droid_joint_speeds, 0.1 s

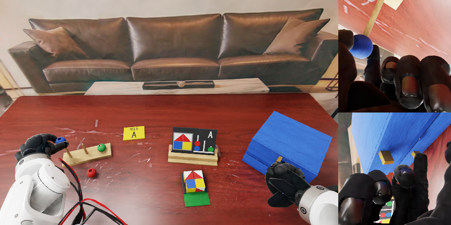R joints -72 -13 31 -114 -101 1 18, 409 -356 101, 19 -68 -71, -91 -39 13, 25, tips -53 -138 167, -25 -167 161, -30 -151 102, -14 -149 95, -3 -130 70. L joints 86 -90 -102 -87 70 30 0, 558 369 105, 77 -28 -57, 34 94 0, 27, tips -25 136 201, -10 164 190, -1 133 118, 2 131 100, 14 126 83. Camera 165 -9 616, 73 1 -68, 1 -100 0

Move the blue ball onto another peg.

[0.00, 0.00, 0.00, 0.00, 0.00, 0.00, 0.00, 0.71, 0.000, 0.000, 0.000, 0.000, 0.000, 0.000, 0.000, 0.000, 0.000, 0.000, 0.000, 0.000, 0.000, 0.000, 0.000, 0.00, -0.02, -0.01, 0.09, -0.03, -0.04, 0.11, 0.89, 0.000, 0.000, 0.000, 0.000, 0.000, 0.000, 0.000, 0.000, 0.000, 0.000, 0.000, 0.000, 0.000, 0.000, 0.000]
